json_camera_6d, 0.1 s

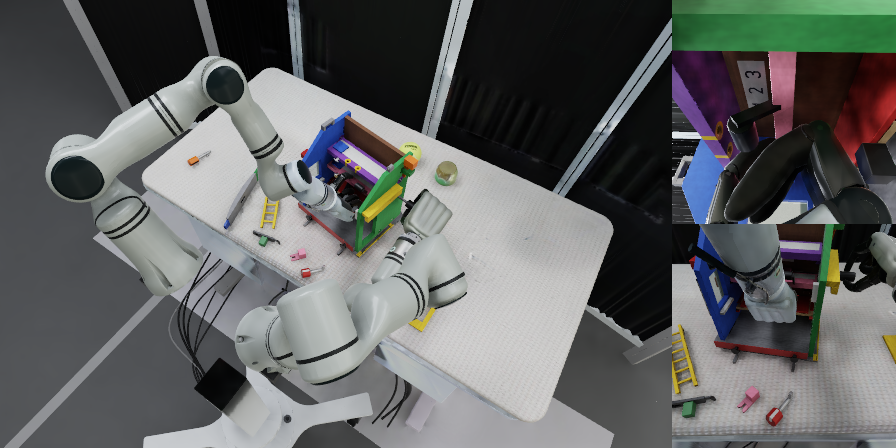R 183 -42 1043, -33 -34 88, 61 -79 -7, 18, tips -15 99 106, -32 116 132, -29 87 77, -41 86 60, -60 81 54. L 39 -116 1089, 25 -83 51, 2 53 85, 11, tips 14 97 105, 40 108 134, 36 84 80, 48 85 63, 64 81 53. Camera 976, 0 -55 -83
{"right": {"position": [0.183, -0.042, 1.043], "rotation": [-0.721, -0.514, -0.464, 0.611, -0.788, -0.075], "gripper": 0.018, "thumb": [-0.015, 0.099, 0.106], "index": [-0.032, 0.116, 0.132], "middle": [-0.029, 0.087, 0.077], "ring": [-0.041, 0.086, 0.060], "little": [-0.060, 0.081, 0.054]}, "left": {"position": [0.039, -0.116, 1.089], "rotation": [0.969, 0.200, -0.144, 0.017, 0.528, 0.849], "gripper": 0.011, "thumb": [0.014, 0.097, 0.105], "index": [0.040, 0.108, 0.134], "middle": [0.036, 0.084, 0.080], "ring": [0.048, 0.085, 0.063], "little": [0.064, 0.081, 0.053]}}

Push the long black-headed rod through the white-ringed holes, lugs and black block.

{"right": {"position": [0.179, -0.045, 1.045], "rotation": [-0.722, -0.514, -0.463, 0.610, -0.789, -0.075], "gripper": 0.000, "thumb": [-0.015, 0.098, 0.106], "index": [-0.032, 0.115, 0.132], "middle": [-0.029, 0.087, 0.077], "ring": [-0.041, 0.086, 0.060], "little": [-0.060, 0.081, 0.054]}, "left": {"position": [0.039, -0.116, 1.089], "rotation": [0.969, 0.201, -0.144, 0.017, 0.528, 0.849], "gripper": 0.000, "thumb": [0.014, 0.097, 0.106], "index": [0.040, 0.108, 0.134], "middle": [0.036, 0.084, 0.080], "ring": [0.048, 0.085, 0.063], "little": [0.064, 0.081, 0.053]}}
